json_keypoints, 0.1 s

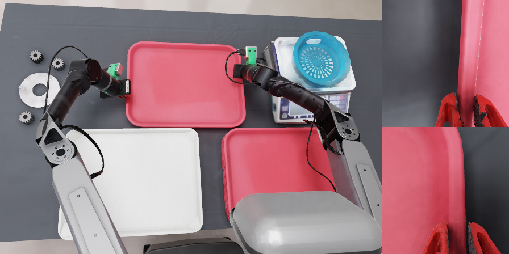R 674 -149 59, 58 -3 -82, -4 -100 0, 10. L 571 292 58, 4 -40 -91, -3 -91 40, 9. Camera 183 206 1010, 27 -14 -95, -7 -99 13
{"right": {"points": [605.0, -145.8, 156.5, 675.0, -133.9, 58.6, 673.9, -163.8, 58.8]}, "left": {"points": [566.2, 340.8, 167.2, 570.8, 279.2, 63.4, 571.6, 305.6, 51.7]}}

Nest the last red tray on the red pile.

{"right": {"points": [602.5, -150.6, 172.9, 673.2, -143.6, 75.8, 672.5, -163.5, 75.8]}, "left": {"points": [561.8, 338.4, 184.0, 567.7, 280.2, 78.7, 568.4, 298.5, 70.6]}}
